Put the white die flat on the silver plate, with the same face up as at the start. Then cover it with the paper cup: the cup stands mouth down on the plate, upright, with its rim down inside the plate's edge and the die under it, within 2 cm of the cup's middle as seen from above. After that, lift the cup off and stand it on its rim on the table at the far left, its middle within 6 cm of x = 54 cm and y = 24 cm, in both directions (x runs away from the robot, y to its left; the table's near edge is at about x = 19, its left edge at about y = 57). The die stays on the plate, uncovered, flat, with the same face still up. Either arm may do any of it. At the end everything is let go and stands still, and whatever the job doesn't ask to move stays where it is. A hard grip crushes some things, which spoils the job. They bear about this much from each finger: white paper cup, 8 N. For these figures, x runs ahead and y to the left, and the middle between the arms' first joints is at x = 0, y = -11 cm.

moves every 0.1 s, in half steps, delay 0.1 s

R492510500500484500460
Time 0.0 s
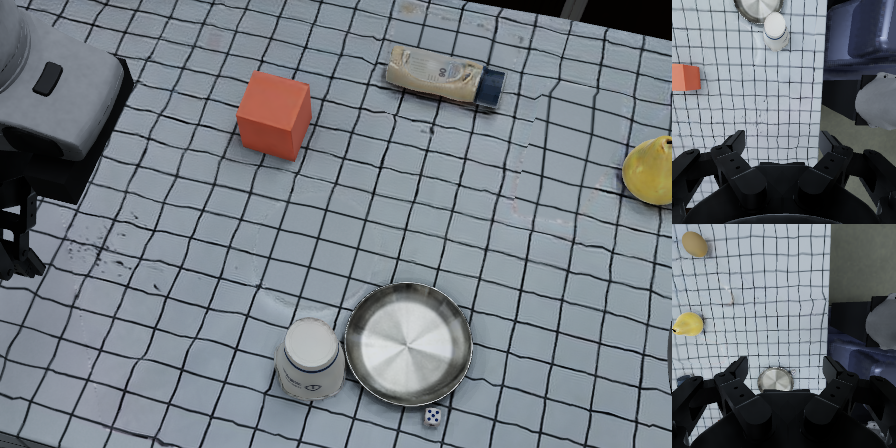C566 R570639286500600502470502405085e537556171 L448644317501600497474497404085e417556205

R483518502500466500460
R470534503500452500461
R462550503500446500477
R452568503498444500491
R448580504498442500500
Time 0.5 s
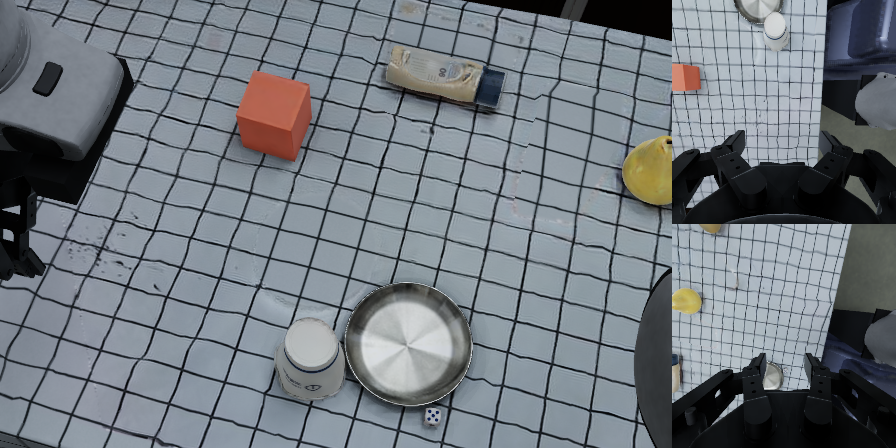C566 R566642287500600503492503400045e539556171 L448644317501600497474497404085e417556205

R443588505498442500500
R443592505498442500500
R441592506496442499500
R441592506496442499500
R441590506496442499500
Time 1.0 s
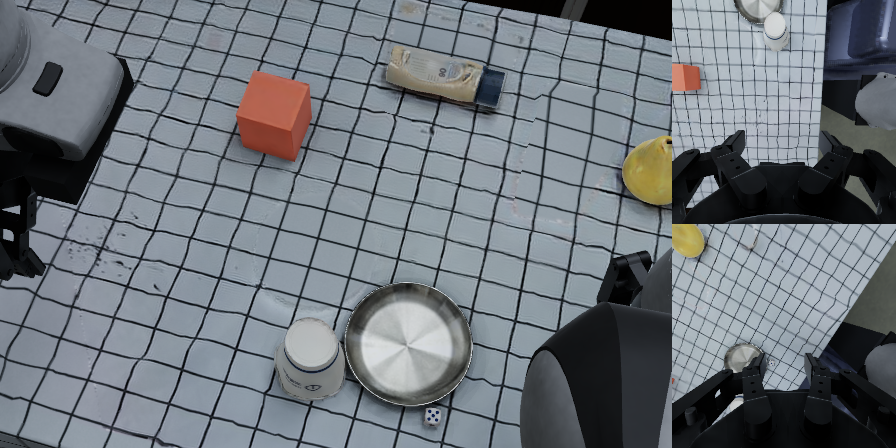C566 R554655288500600503528503404045e544555173 L448644317501600497474497404085e417556205

R442590509496442499500
R443590507496442499500
R441590506496442499500
R441592506496442499500
R441594506496442499500
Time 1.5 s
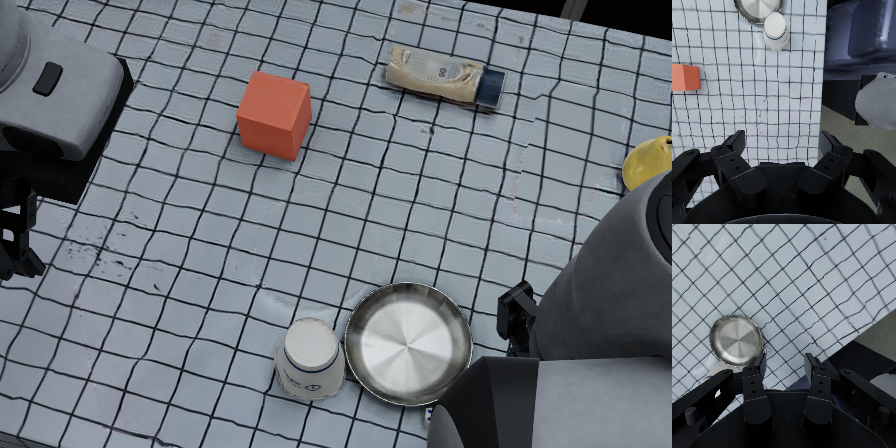C566 R541670290499600503563503422045e548551184 L448644317501600497474497404085e417556205

R460572505496458499500
R462574505496458499500
R462576505496454499500
R472560504496464499500
R468568503496462499500
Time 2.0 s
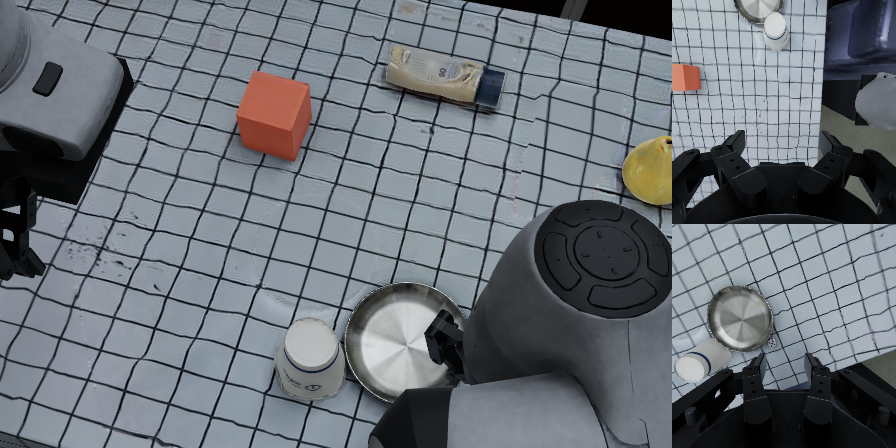C566 R532682291499600502582502443045e548549197 L448644317501600497474497404085e417556205

R470570503496458499500
R476560505498464500500
R481562504496464499500
R485558503496464499500
R486554505496464499500
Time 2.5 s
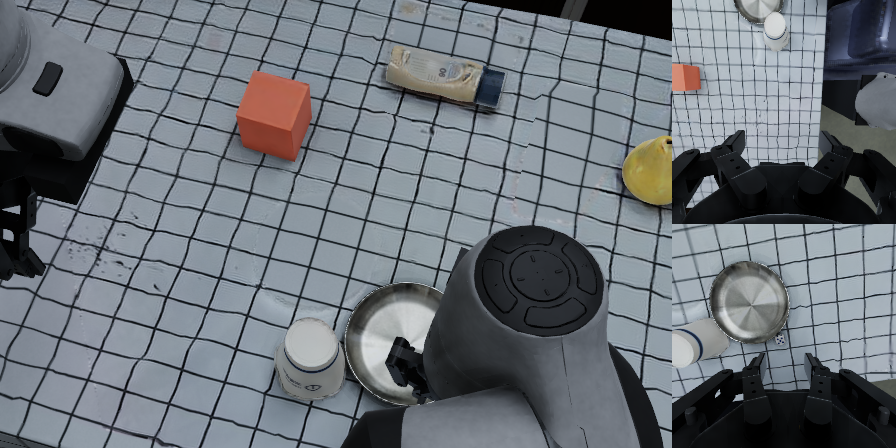C566 R527691291499600501593501463045e546548208 L448644317501600497474497404085e417556205

R490550506498464500500
R492544506498466500500
R496538507498470500500
R496534507496472499500
R498528508498480500500
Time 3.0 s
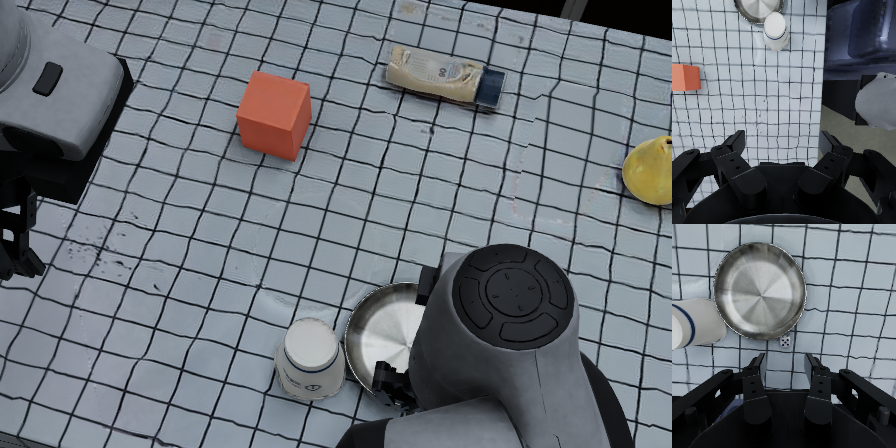C566 R526696291499600501598501481045e545549215 L448644317501600497474497404085e417556205

R499528506498476500500
R501528506498470500500
R501530504498466500500
R501526504498474500500
R501522504498486500500
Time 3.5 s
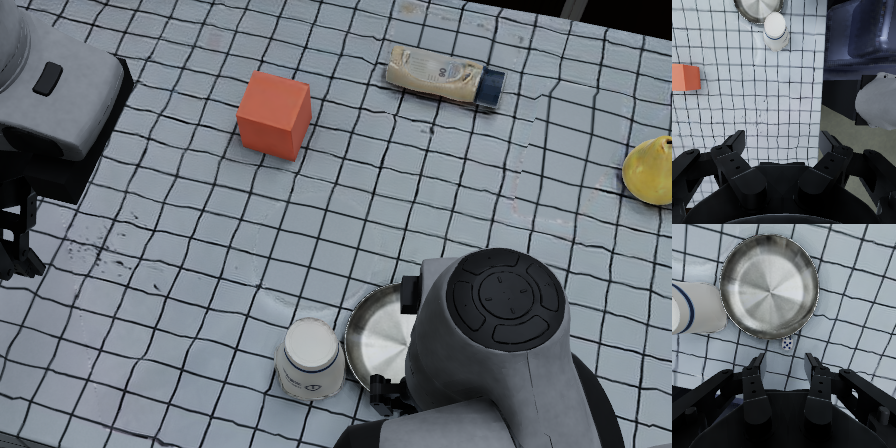C566 R525699291499600501600501498045e544549219 L448644317501600497474497404085e417556205

R501518504498492500500
R501514506
R501512506
R501512504
R501512504
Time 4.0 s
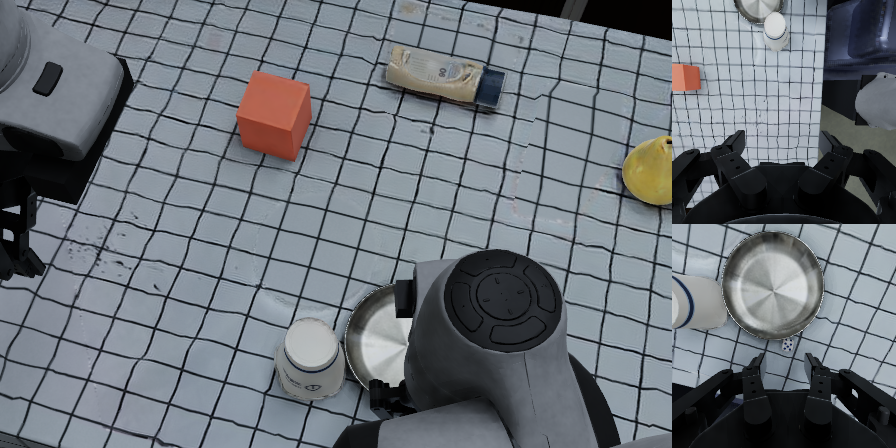C566 R525700291500600501600500502045e543550220 L448644317501600497474497404085e417556205

R501510502
R500506502
hold
hold
hold
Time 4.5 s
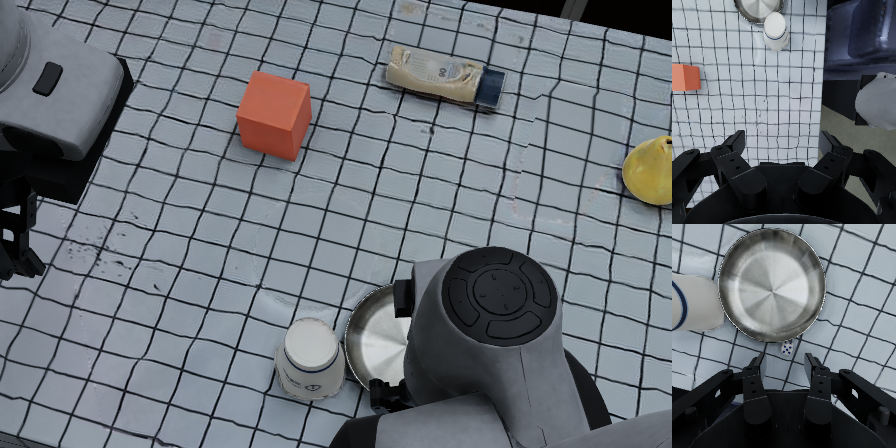C566 R525702292500600500600500503045e542550223 L448644317501600497474497404085e417556205

R500496498
R500496498
R500496498
R500496498
R500496498
R500496498
R500496498
R502512499
R504526499
R506540499
R507554498499498498500
R507556496
R505554495
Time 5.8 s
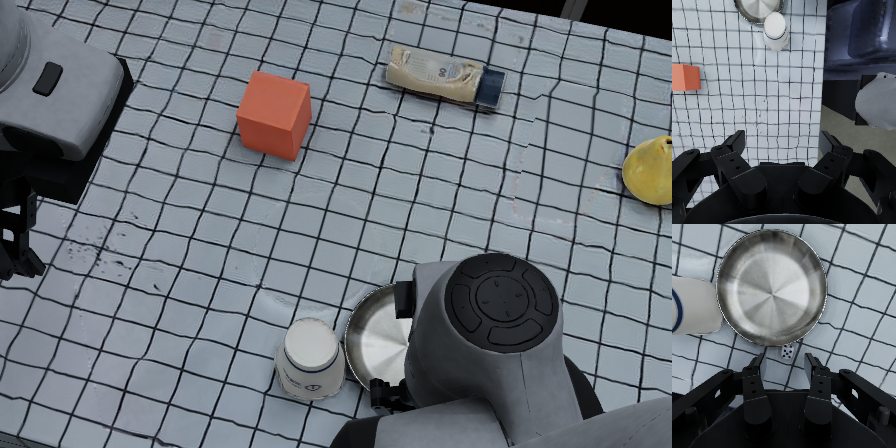C566 R526705292499600501600501503045e542551227 L448644317501600497474497404085e417556205

R502540499
R501528502
R499518504
R499512506
R499510506
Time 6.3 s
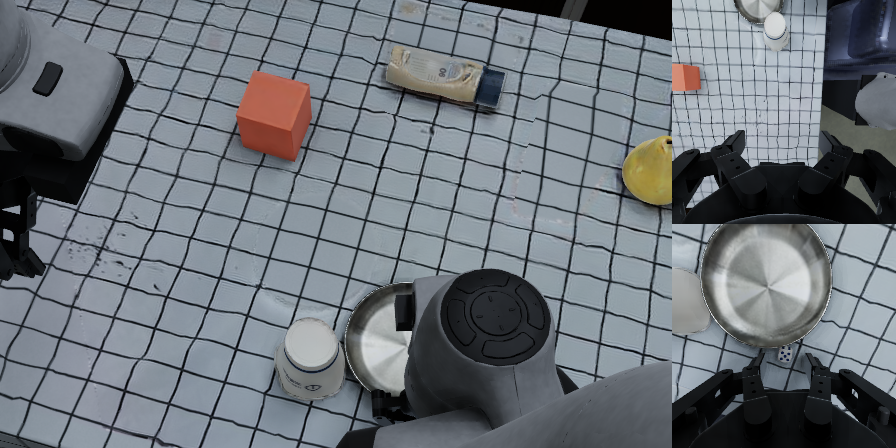C566 R526709291500600500600500503045e540553232 L448644317501600497474497404085e417556205

R499510506
R499510504
R499510504
R500508502500498500460
R500504500500498500460
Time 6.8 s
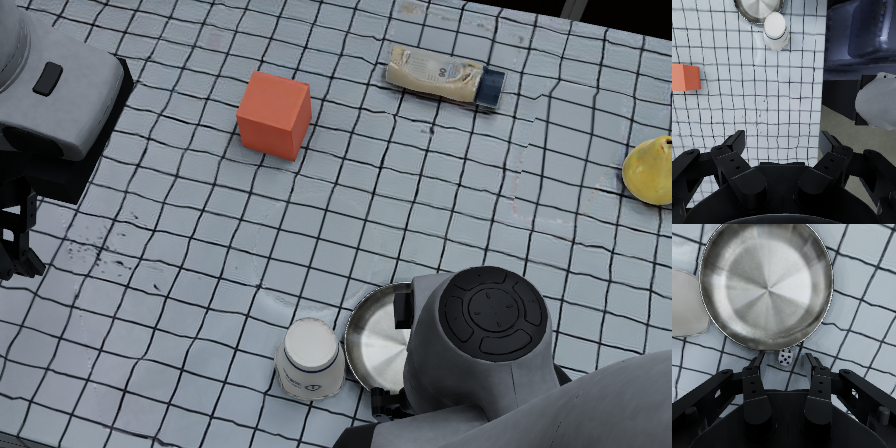C566 R526710292500600500600500503044e540553233 L448644317501600497474497404085e417556205

R500500500500498500460
R500498500500498500472
R500496500500500500485
R500496498500500500485
R502496499500500500485
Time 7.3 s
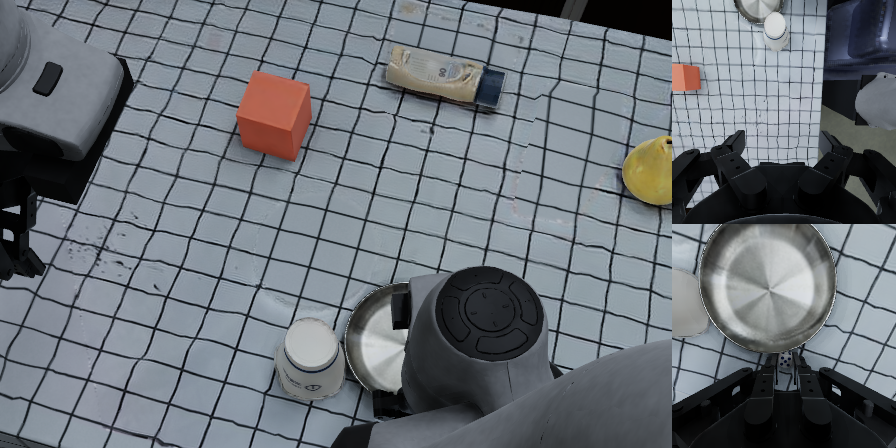C566 R526711292500600500600500504015e539554234 L448644317501600497474497404085e417556205

R502496499
R502496499
R502496499
R500496498
R501474496
R501452494
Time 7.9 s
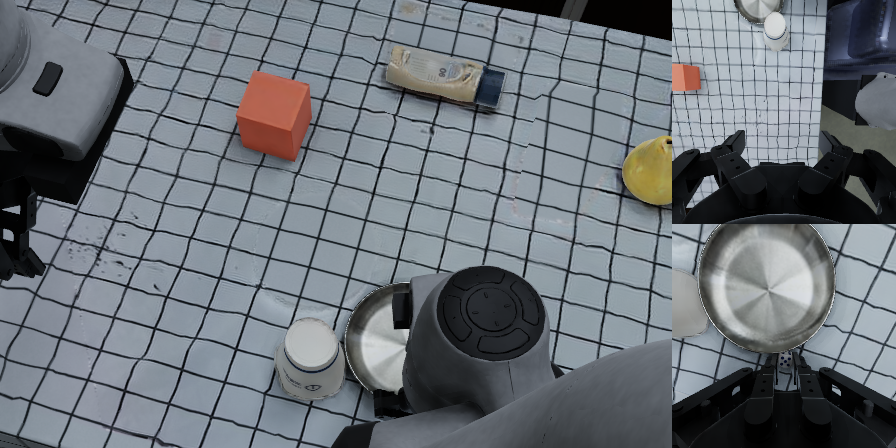C566 R526711292500600500600500504015e540553233 L448644317501600497474497404085e417556205

R494428517500506500490
R488406542500514500490
R479420569502524500490
R474446582502530500490
R477474571500528500490
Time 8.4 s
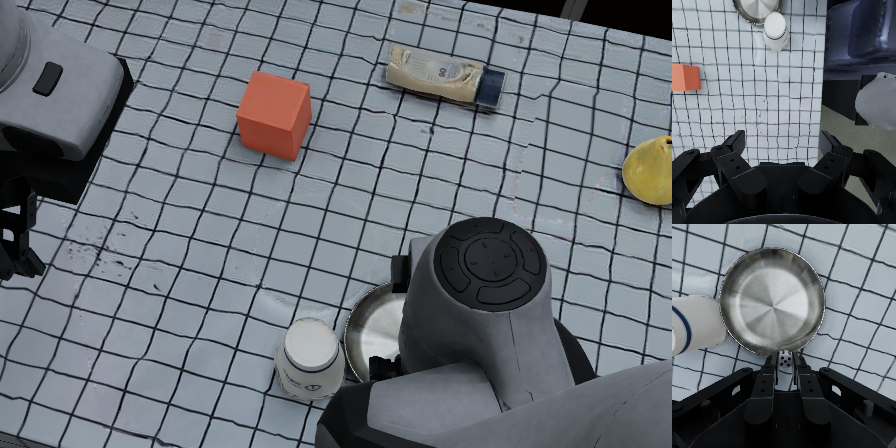C566 R524700301500600501600500497015e541552228 L448644317501600497474497404085e417556205

R478508556498530500490
R481532547496530499490
R482546541494530499490
R485542529494522499490
R487544521496520499490
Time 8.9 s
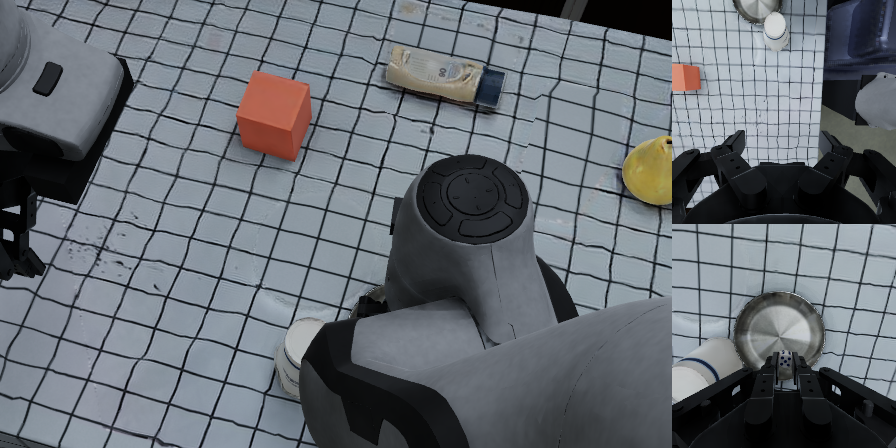C566 R522699309500600501599500483015e540553231 L448644317501600497474497404085e417556205

R488540516498520500490
R487536511500520502490
R487534509500518502490
R488528507500516502490
R488528507500512502490
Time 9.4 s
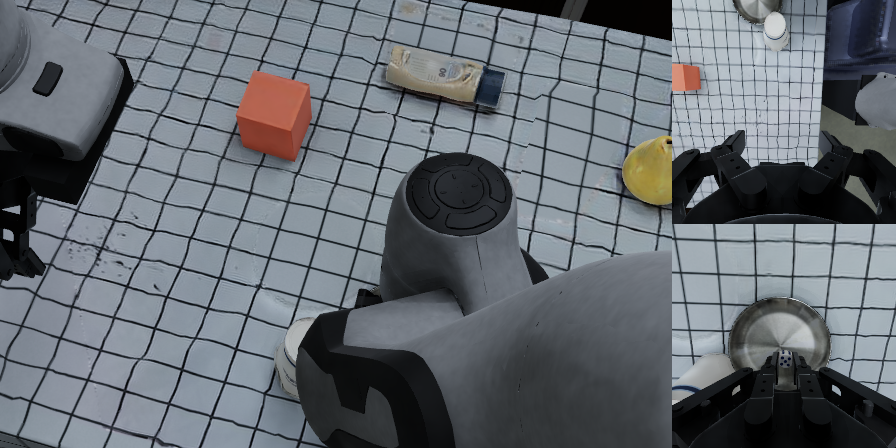C566 R522705311501600500597499475015e538555238 L448644317501600497474497404085e417556205

R488528507500510502490
R488528505500508502490
R488524505500508502490
R486518505501508502490
R486514505501508502490
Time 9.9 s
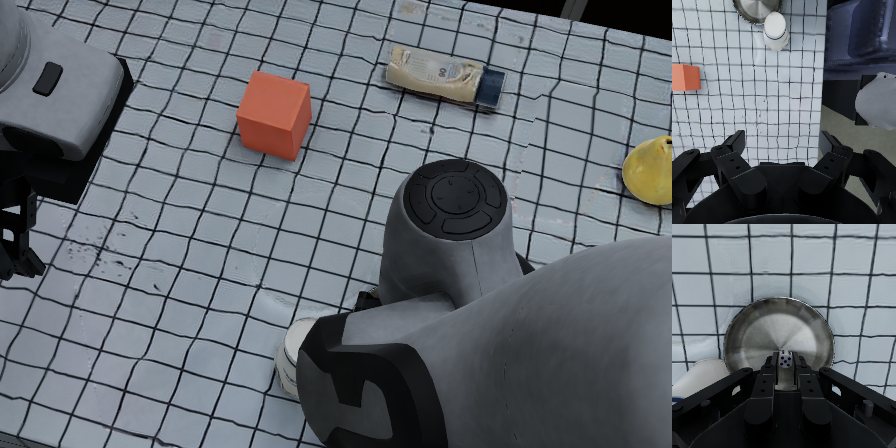C566 R522708311501600499596499473015e538557241 L448644317501600497474497404085e417556205

R486510505501508502490
R486510505500508502490
R487510503500506502490
R489508504
R491508502
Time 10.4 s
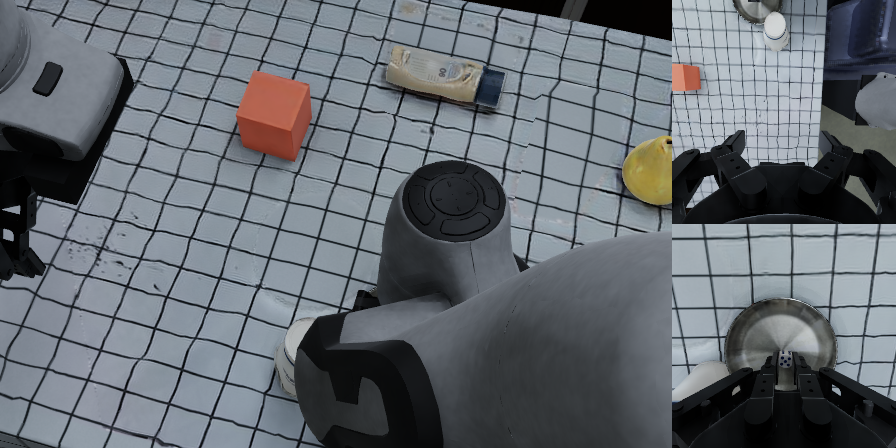C566 R521709311500600500596500471015e537557241 L448644317501600497474497404085e417556205

R493506502
hold
hold
R502496500
R504496499
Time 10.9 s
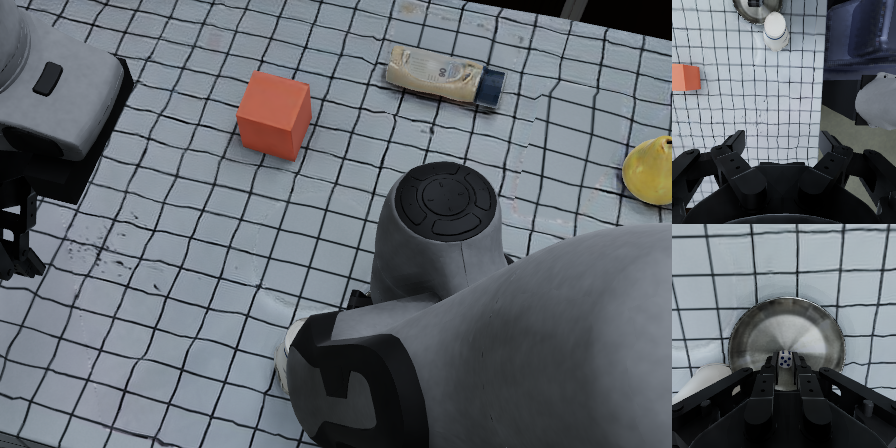C566 R520710311500600499595500470015e536558243 L448644317501600497474497404085e417556205

R504496499
R504496499
R504496499
R502496499
R502496499
R500496498
R500496498
R500496498500500500525
R500496498500500500525
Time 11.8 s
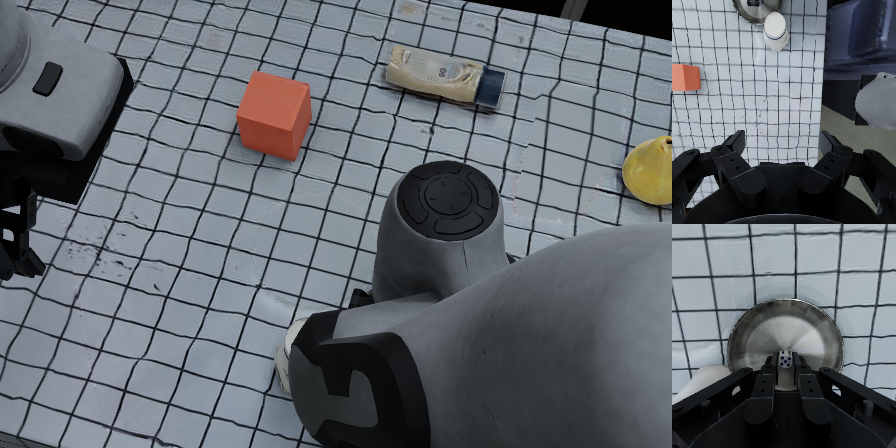C566 R520710312500600499595500470015e536558243 L448644317501600497474497404085e417556205

R500496498500500500525
R500496498500500500516
R500496498
R500496498
R500496498
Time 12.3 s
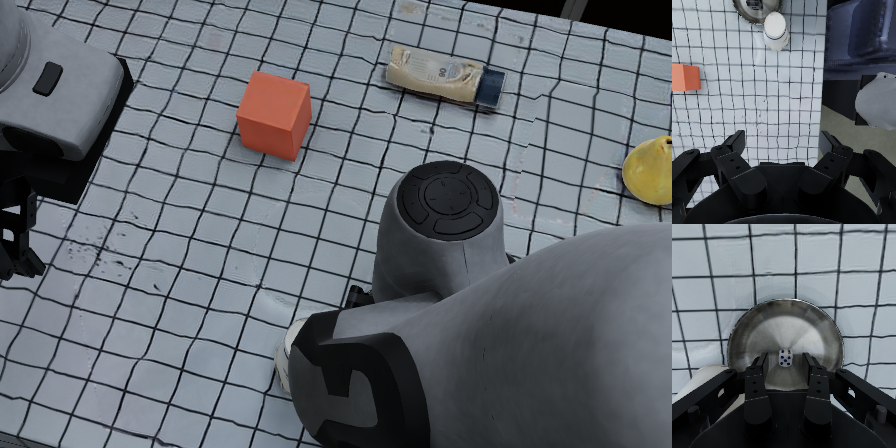C566 R520710312500600500595500470040e536558243 L448644317501600497474497404085e417556205

R500496498
R500496498
R501498496
R501498496
R501500494
R501478494 L517516496497500485500
R501456494 L534530494492500471500
R508428494 L556550489491500461500
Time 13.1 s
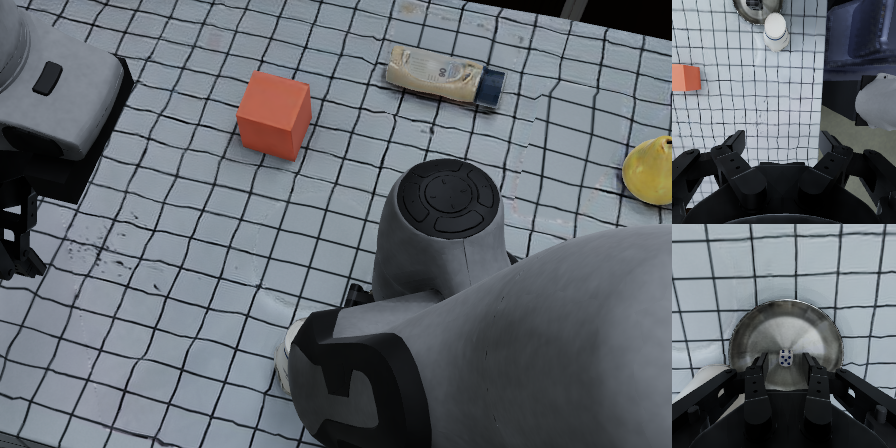C566 R520709312500600500595500470040e537557241 L448644317503600496474497403085e417556206

R512408493 L569568488489500458500
R515400489 L573576487488500462500
R526400486 L575580487490502465500
R533404481 L577580488489502467500
R544408480 L577578490489502467500
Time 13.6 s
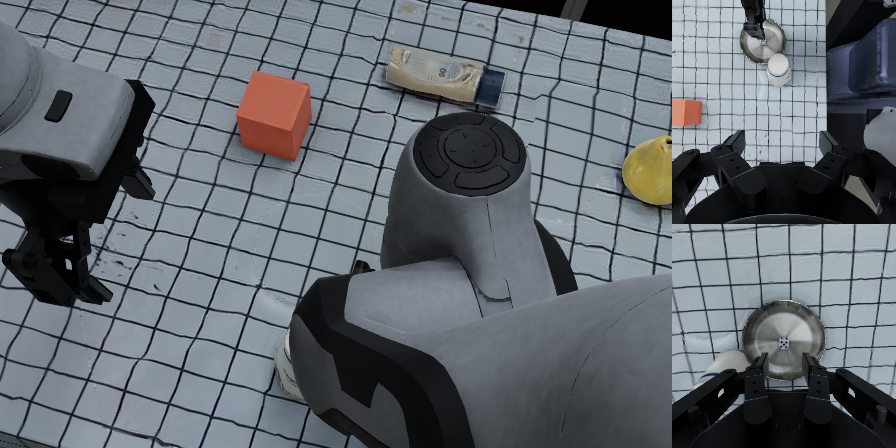C566 R521693311499600499595501468040e541552229 L460654314525596492474499403085e413554210

R539434483 L555560493492500475500
R552442482503496497500 L555560493492500475500
R563448476503496497500 L559562494492500473500
R576446473501496496500 L568570492491500469500
R565458478501496496500 L549560491493500478500
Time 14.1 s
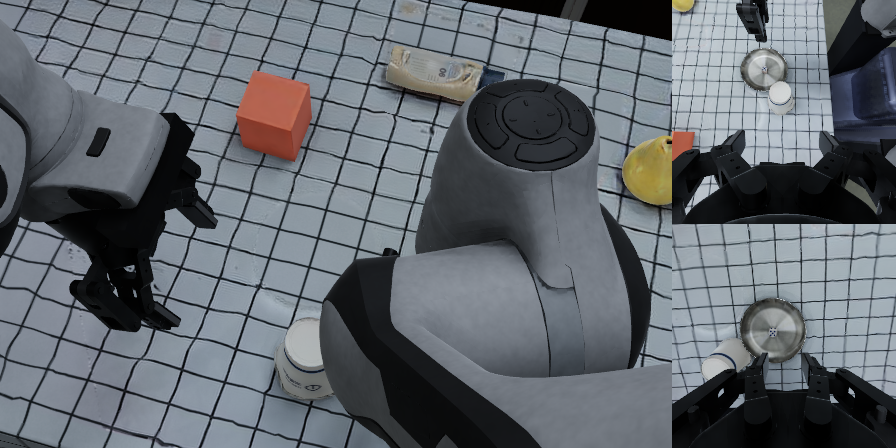C566 R528679307498600499595502468040e547549213 L474664312544589488474500404085e413551221

R573466476503496497500 L547566493493500478500
R581474472503496495500 L551568494492500475500
R595480465501496494500 L560572492492500471500
R576486473501496494500 L541562493494500480500
R581490472501496496500 L534562496494500482500
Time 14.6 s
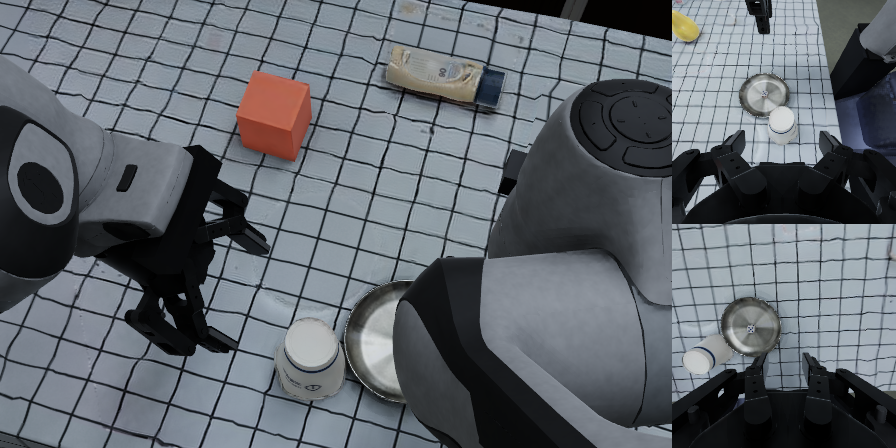C566 R541674303498600499595502468040e550548204 L484674310559579484473500404085e415549234

R583494471503496495500 L533558498493500478500
R590498468501496494500 L536552503494500474500
R574498475501496494500 L528542505494500480500
R565496477503496497500 L523538508493500486500
R558496481503496497500 L520530509495500488500
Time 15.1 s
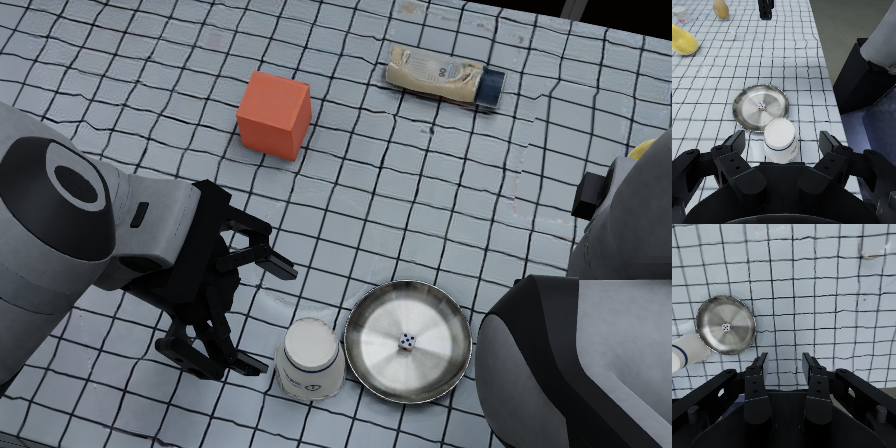C566 R552674298498600499595502468040e552549198 L489682308568571482474500403085e422549245

R556496482503496495500 L521526507496500491500
R553496484501496494500 L519524505498500491500
R546496486501496494500 L516522504498500493500
R542494489501496494500 L511516505498500493500
R538494488501496494500 L509512506
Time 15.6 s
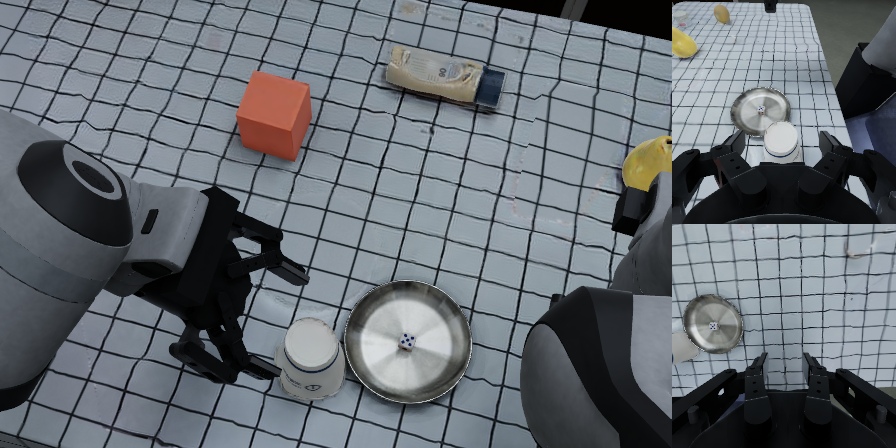C566 R558674296498600499595502468040e553549195 L491684308571568481474500403085e426549250

R537494490501496494500 L506510508
R538496488501496494500 L505508505
R538496488501496494500 L505508505
R533496491501496494500 L503508505
R528496494501496494500 L503508503
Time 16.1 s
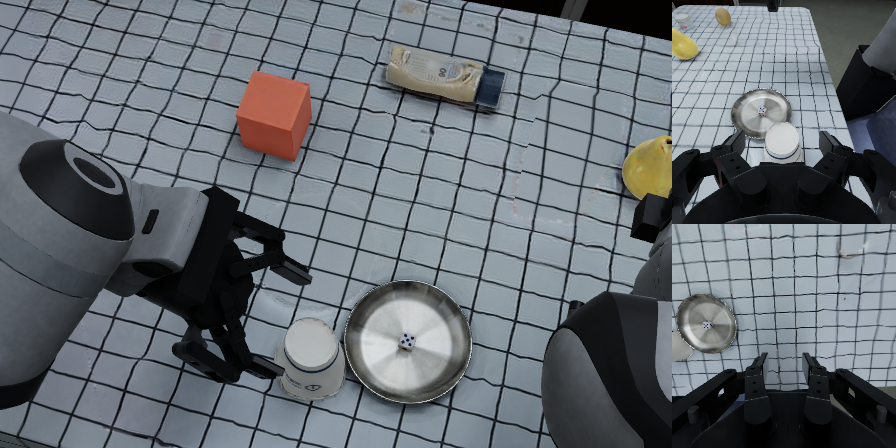C566 R561674294498600499595502468040e553549194 L492685308572567481474500403085e428549252

R524494495501496494500 L501506502
R521494497501496494500
R519494496501496494500
R519496496
R517496498 L500496498
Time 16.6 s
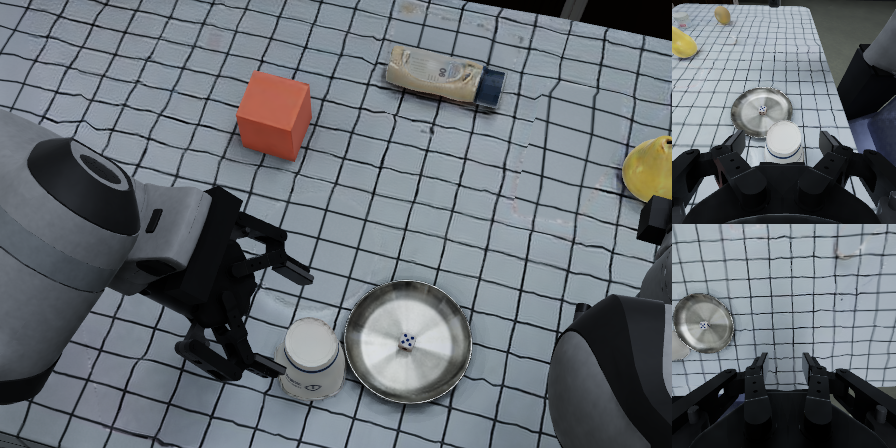C566 R563674294499600499595501469040e553549193 L492686309572567480474499403085e429550253

R511496498 L500496498
R504498499 L500496498
L500496498
L500496498
L500496498
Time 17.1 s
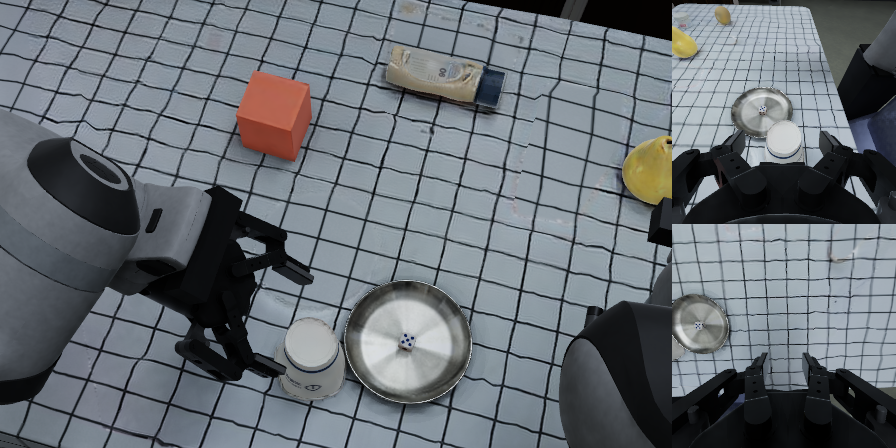C566 R565673293500600500595500470040e553549192 L492686309572567480474499403085e429550253

L500496498
L500496498
L500496498
L500496498
L514510495
L527524490
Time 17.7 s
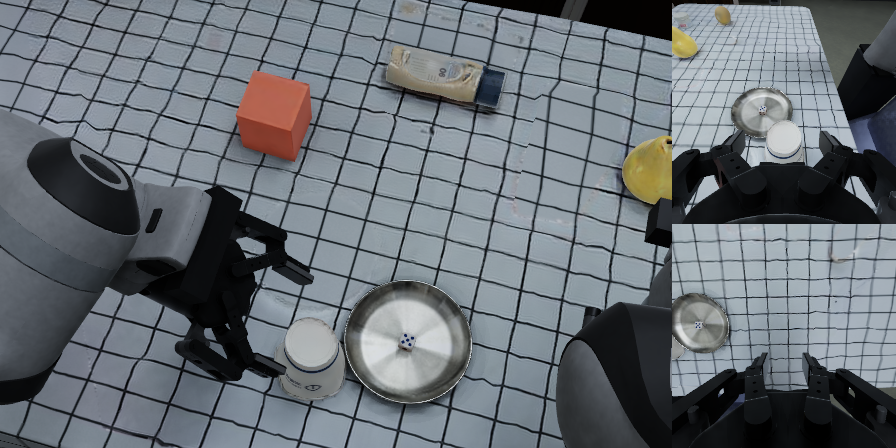C566 R565673293500600500596500470040e553549192 L492686309572566480474500403085e430550254

L539542485
L540560481
L535570482498504508500
L520562493500504510500
L516556500500504510500
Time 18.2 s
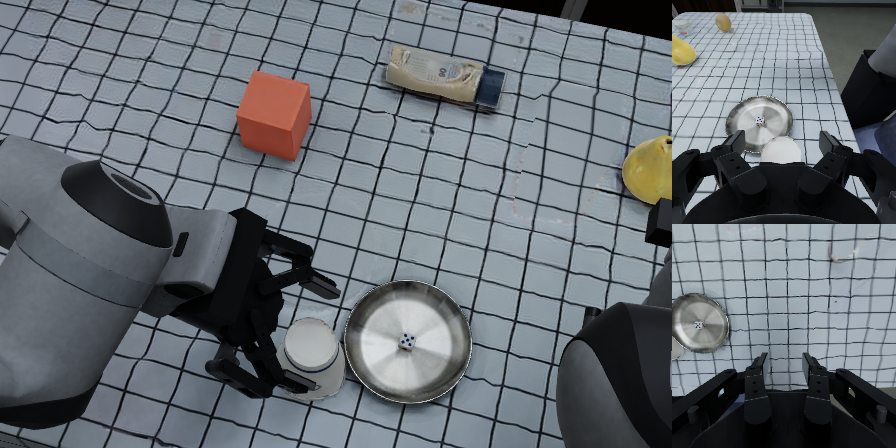C566 R565673293500600500596500470040e553549192 L499689305575564481475501403085e434550256

L515548506500502508500
L515544506501502506500
L516542504501502506500
L512540503501502506500
L512538503501502506500
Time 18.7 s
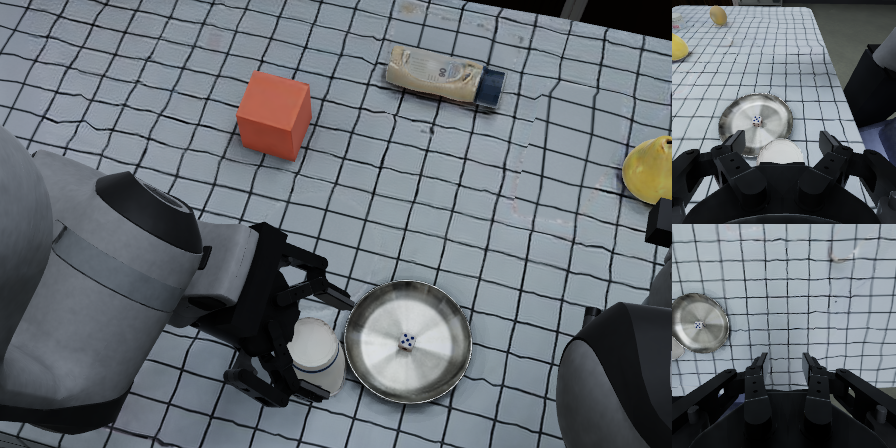C566 R565673293500600500596500470040e553549192 L502694305574565481474501403085e440552260

L512538503501502506500
L512538501501502506500
L510536500499502506500
L506532501498502508500
L503528503499502506500
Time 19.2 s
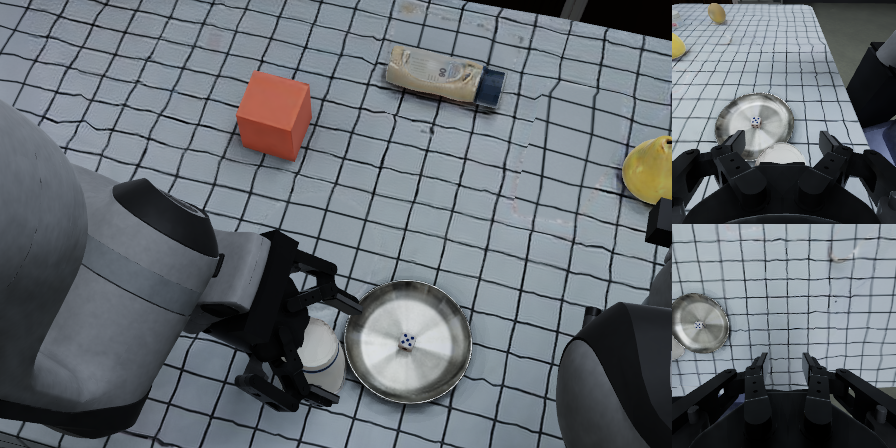C566 R565673293500600500595500470040e553549192 L504696304574565481474501403085e443553261

L501524504501502506500
L501522504
L501522502
L501522502
L499518504
